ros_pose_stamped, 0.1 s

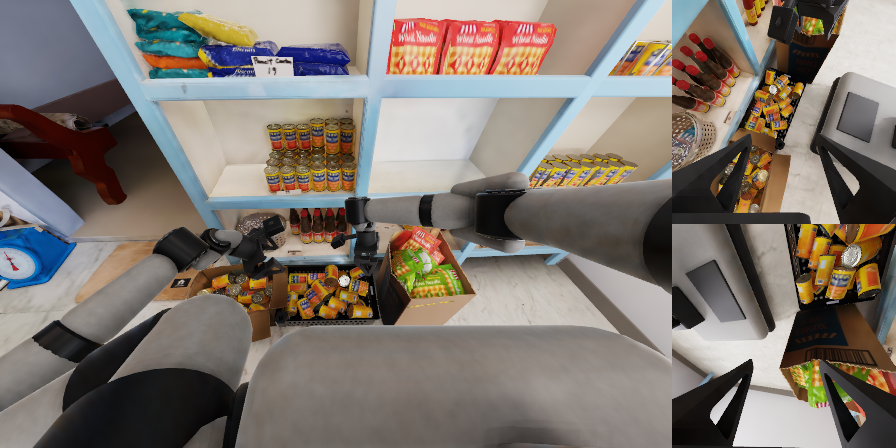R 445 -56 -72, -28 -17 -94, 94 -23 -24, 78. L 408 213 12, 25 -56 -79, -91 -41 0, 79. Base. Camera 63 61 504, 70 -1 -72, -1 -100 1
right_pose: {position: {x: 0.4451, y: -0.0562, z: -0.0721}, orientation: {x: -0.767, y: -0.619, z: 0.166, w: 0.024}}
right_gripper: {position: 0.0785}
left_pose: {position: {x: 0.4079, y: 0.2134, z: 0.0124}, orientation: {x: 0.792, y: -0.516, z: 0.274, w: 0.176}}
left_gripper: {position: 0.0789}
base: {forward: 0.0000, left: 0.0000, turn_left: 0.000}

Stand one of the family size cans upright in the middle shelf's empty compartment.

right_pose: {position: {x: 0.4450, y: -0.0563, z: -0.0722}, orientation: {x: -0.766, y: -0.620, z: 0.166, w: 0.023}}
right_gripper: {position: 0.0789}
left_pose: {position: {x: 0.4080, y: 0.2133, z: 0.0126}, orientation: {x: 0.792, y: -0.517, z: 0.275, w: 0.175}}
base: {forward: 0.0093, left: 0.0025, turn_left: 0.000}
